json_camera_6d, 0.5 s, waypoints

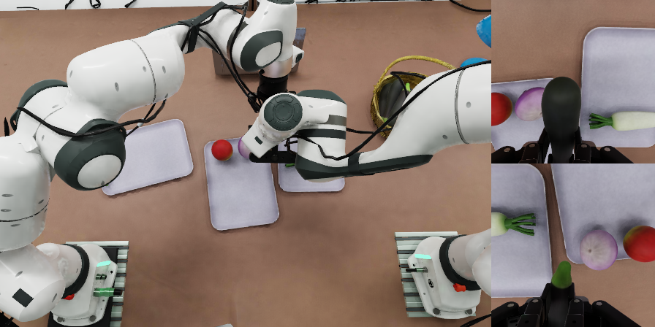R 73 -88 942, 0 2 100, -100 0 0, 23. L 74 -137 954, 1 59 81, 100 -3 0, 32. Camera 1025, 0 -32 -95
{"right": {"position": [0.073, -0.088, 0.942], "rotation": [0.003, 1.000, -0.021, -1.000, 0.003, 0.002], "gripper": 0.023}, "left": {"position": [0.074, -0.137, 0.954], "rotation": [-0.021, -0.808, 0.589, 1.000, -0.026, 0.001], "gripper": 0.032}}

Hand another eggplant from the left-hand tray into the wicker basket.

{"right": {"position": [0.074, -0.091, 0.940], "rotation": [0.007, 1.000, -0.017, -1.000, 0.007, 0.000], "gripper": 0.000}, "left": {"position": [0.066, -0.134, 0.941], "rotation": [-0.016, -0.807, 0.591, 1.000, -0.015, 0.007], "gripper": 0.064}}
